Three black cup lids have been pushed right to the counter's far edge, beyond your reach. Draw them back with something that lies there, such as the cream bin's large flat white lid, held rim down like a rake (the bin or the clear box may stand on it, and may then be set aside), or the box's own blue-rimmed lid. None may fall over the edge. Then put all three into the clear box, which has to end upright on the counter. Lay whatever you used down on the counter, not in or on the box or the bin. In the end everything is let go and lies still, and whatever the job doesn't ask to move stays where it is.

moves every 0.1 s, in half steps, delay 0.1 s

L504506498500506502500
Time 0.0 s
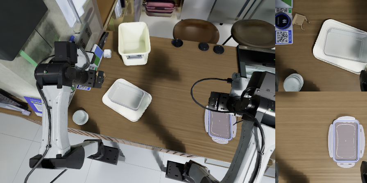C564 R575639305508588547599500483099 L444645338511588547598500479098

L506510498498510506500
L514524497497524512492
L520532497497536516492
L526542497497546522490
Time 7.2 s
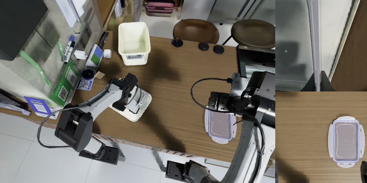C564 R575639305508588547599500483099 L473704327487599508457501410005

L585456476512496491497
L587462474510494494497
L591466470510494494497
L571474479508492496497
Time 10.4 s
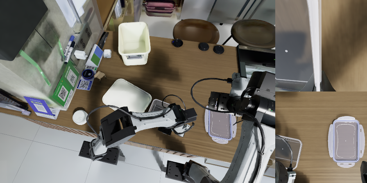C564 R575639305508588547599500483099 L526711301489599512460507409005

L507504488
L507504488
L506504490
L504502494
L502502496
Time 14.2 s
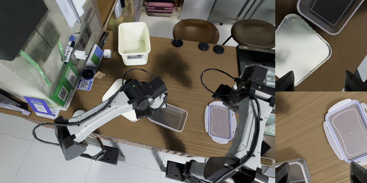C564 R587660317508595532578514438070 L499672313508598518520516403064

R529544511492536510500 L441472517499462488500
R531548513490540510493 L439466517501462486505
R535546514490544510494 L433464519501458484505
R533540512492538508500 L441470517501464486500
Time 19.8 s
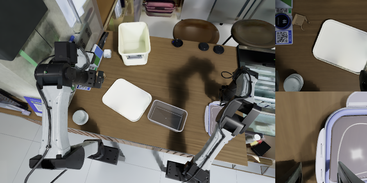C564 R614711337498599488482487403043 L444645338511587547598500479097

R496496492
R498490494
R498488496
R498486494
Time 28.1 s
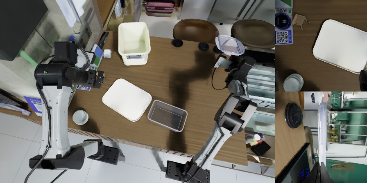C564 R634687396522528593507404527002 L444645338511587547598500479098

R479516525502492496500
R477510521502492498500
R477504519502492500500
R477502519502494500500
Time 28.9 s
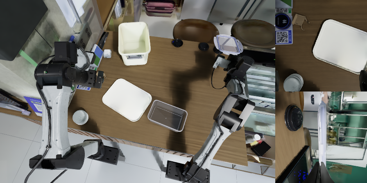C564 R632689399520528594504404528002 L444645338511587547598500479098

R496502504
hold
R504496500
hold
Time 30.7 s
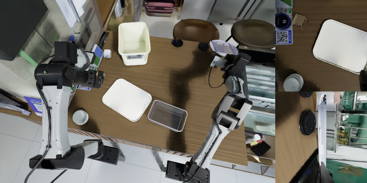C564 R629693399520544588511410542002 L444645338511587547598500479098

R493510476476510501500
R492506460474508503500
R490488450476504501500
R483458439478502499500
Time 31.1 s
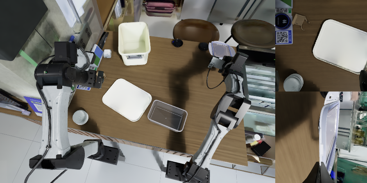C564 R627701394520559578518419556002 L444645338511587547598500479098

R480430427478502499500
R482412421480500497500
R482410419480500497500
R480426415480500497500
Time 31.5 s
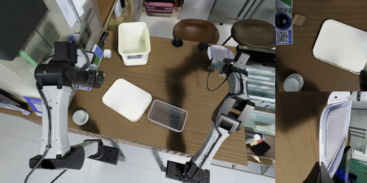C564 R622694383516571569520429568002 L444645338511587547598500479098

R480440409480500499500
R489456428486500497500
R490464424490500496500
R488472412492502496500
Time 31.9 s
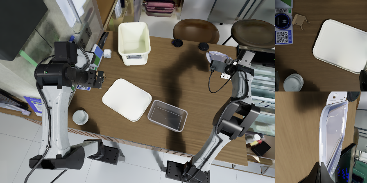C564 R618688374514576563521435574002 L444645338511587547598500479098

R485474407492502496500
R485466407496500494500
R483466405498500494500
R481472401498500494500
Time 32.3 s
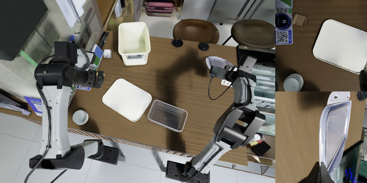C564 R614687360514579559522439576002 L444645338511587547598500479098

R477476401
R475480401
R473482401498498496500
R473484403
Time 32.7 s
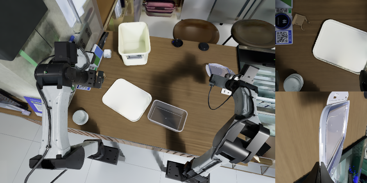C564 R610685346516580559522439576002 L444645338511587547598500479098

R471484403498498498500
R469488403
R469490403
R467494401
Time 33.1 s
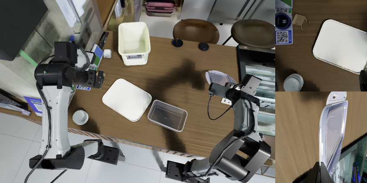C564 R607683332517579559522439576002 L444645338511587547598500479098

R467498405502496500500
R467500405506496498500
R465502406512496495500
R473502429510494496500
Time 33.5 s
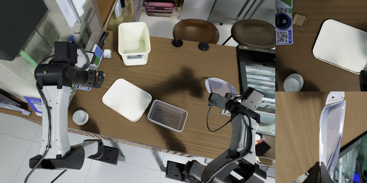C564 R603682318518577561522436574002 L444645338511587547598500479098

R478498455514494495500
R485500475520494495500
R486500499526496495500
R487494523532496492500
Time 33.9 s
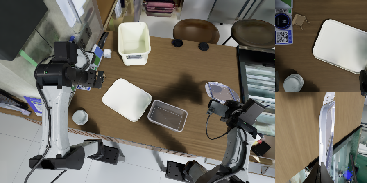C564 R603680316522567571517426565002 L444645338511587547598500479098

R482500547526498497500
R473512555518500503500
R469522556510502506500
R475530555506506506500
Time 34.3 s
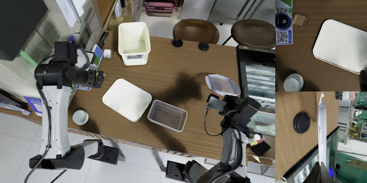C564 R601676328523552583510414551002 L444645338511587547598500479098

R481530557504510506500
R481528563504512504500
R490516545504512502500
R496498550508512500500
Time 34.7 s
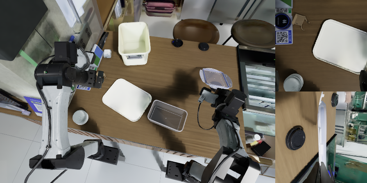C564 R597682339522550584511413549002 L444645338511587547598500479098

R499484564512512497500
R494486578514510495500
R495492556508510498500
R495494554508510498500
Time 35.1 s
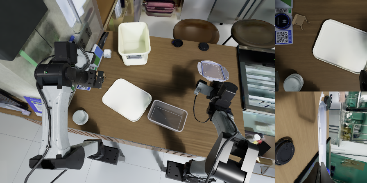C564 R595682351524544586510410543002 L444645338511587547598500479098

R497490562510512498500
R492488578514510495500
R495492554510510498500
R495492554510510498500
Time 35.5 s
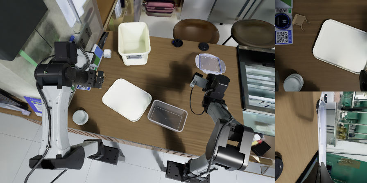C564 R593682362526539588509408538002 L444645338511587547598500479098

R495488562512510497500
R492486580514510495500
R493492556508508498500
R499494556508510498500
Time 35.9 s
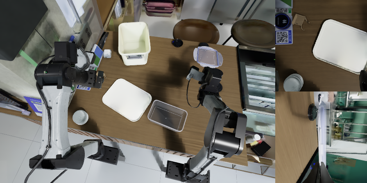C564 R590683374528534590508406533002 L444645338511587547598500479098

R505492564510510498500
R506492580512510497500
R503496554506508498500
R511500552504506498500
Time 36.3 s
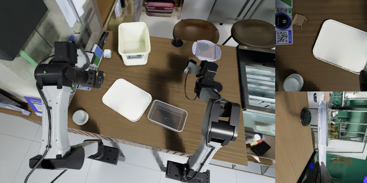C564 R591684386530530591507405529002 L444645338511587547598500479098

R521498561504506498500
R528504573504506500500
R522508549
R522510541
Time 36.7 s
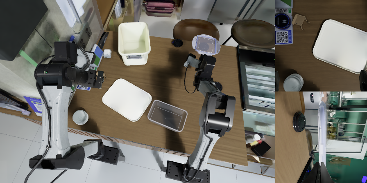C564 R593685397531527591507404527002 L444645338511587547598500479098

R522504541
R524498543
R520502535
R519504527
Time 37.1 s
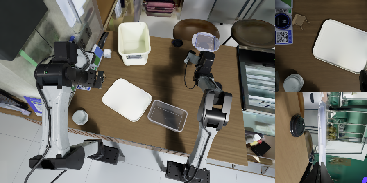C564 R594687405531527591507404527002 L444645338511587547598500479098

R519502521
R517500511
R516498509
R518498509
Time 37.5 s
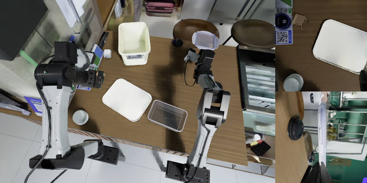C564 R595688408531527591507404527002 L444645338511587547598500479098

R521500513
R521504511
R520504509
R520502503
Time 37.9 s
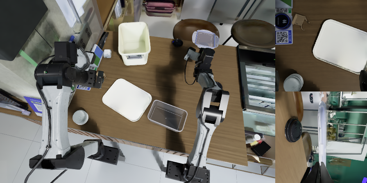C564 R596688410531527591507404526002 L444645338511587547598500479098

R518498499
R518496497
R518496495
R516498495
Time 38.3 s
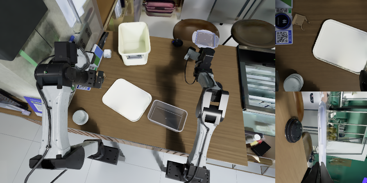C564 R597688411531527591507404527002 L444645338511587547598500479098

R510500498
R504500498
hold
hold
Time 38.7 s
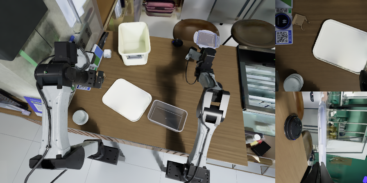C564 R598688410532528591508404527002 L444645338511587547598500479098

hold
hold
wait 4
R498504500496500500500
R500508500492500502500
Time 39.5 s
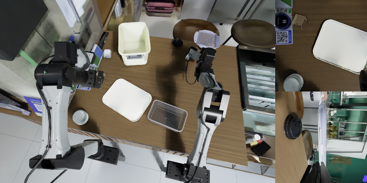C564 R598688410532528590508404527002 L444645338511587547598500479098

R502516502484502505500
R504518504480502507500
R502520500478502509500
R500526492479502511500
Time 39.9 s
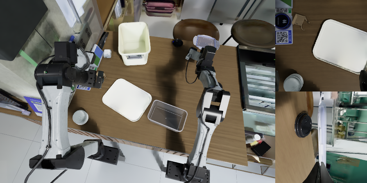C564 R598692409532542585512409540002 L444645338511587547598500479098

R495522480479502511500
R491516472480502509500
R484504459478500509500
R480484449480500509500
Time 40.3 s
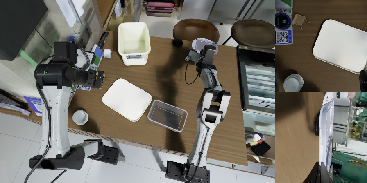C564 R597698405530556577517417553002 L444645338511587547598500479098

R473454437481500511500
R467428430483500511500
R464416428485498511500
R464420426485498511500
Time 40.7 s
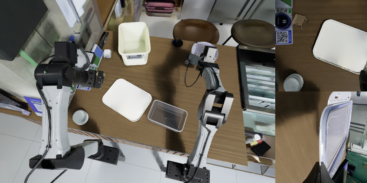C564 R594695393527570566523428566002 L444645338511587547598500479098

R460436422485498511500
R456450418486498509500
R459464438492496506500
R457472436496496506500
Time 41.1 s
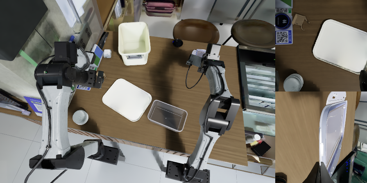C564 R591687381526577559527436572002 L444645338511587547598500479098

R454478424496496504500
R452480418496496504500
R450474418
R452474416
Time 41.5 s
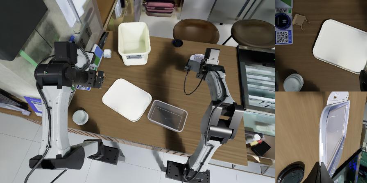C564 R586686370524579556528439574002 L444645338511587547598500479098

R452480412500496502500
R456482412
R456486412
R456488412500498502500
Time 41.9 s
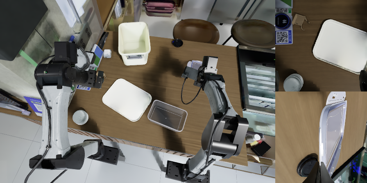C564 R579684356523580556527439575002 L444645338511587547598500479098

R456490412
R458492410
R460494410498498502500
R460496410502500500500
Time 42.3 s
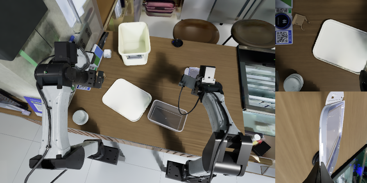C564 R574682343522580556527440575002 L444645338511587547598500479098

R460500408504500498500
R462504414506500498500
R468502423512500495500
R473502429516500493500
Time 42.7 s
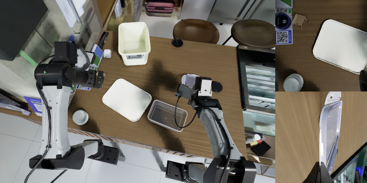C564 R568681330523577560526436572002 L444645338511587547598500479098

R484500457522500491500
R497494486525500489500
R503498522527500487500
R500504542525496485500
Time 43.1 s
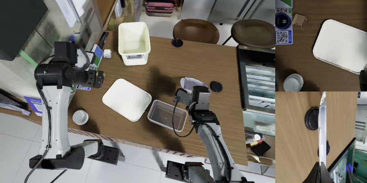C564 R567678330527563573524422558002 L444645338511587547598500479098

R491512559517492485500
R483528561505490486500
R477530565503488488500
R482512545504490490500
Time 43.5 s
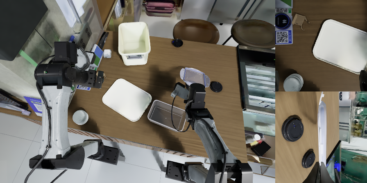C564 R566681341528553580519415550002 L444645338511587547598500479098

R481492555508490492500
R477484567512490491500
R472486585516488491500
R477496559508490492500
